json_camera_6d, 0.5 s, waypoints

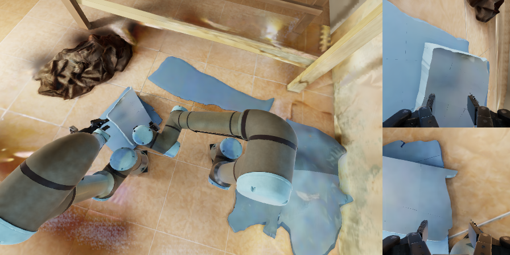R -273 61 860, -28 11 95, 64 77 10, 61. L -509 -23 894, 38 -49 79, 31 -73 -61, 50. Camera 980, 5 -31 -95
{"right": {"position": [-0.273, 0.061, 0.860], "rotation": [0.720, -0.634, 0.283, 0.636, 0.766, 0.100], "gripper": 0.061}, "left": {"position": [-0.509, -0.023, 0.894], "rotation": [-0.872, -0.472, 0.130, 0.308, -0.734, -0.605], "gripper": 0.050}}

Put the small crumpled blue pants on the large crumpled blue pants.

{"right": {"position": [-0.264, 0.057, 0.828], "rotation": [0.730, -0.621, 0.286, 0.623, 0.776, 0.097], "gripper": 0.060}, "left": {"position": [-0.510, -0.031, 0.860], "rotation": [-0.872, -0.474, 0.123, 0.314, -0.734, -0.602], "gripper": 0.050}}
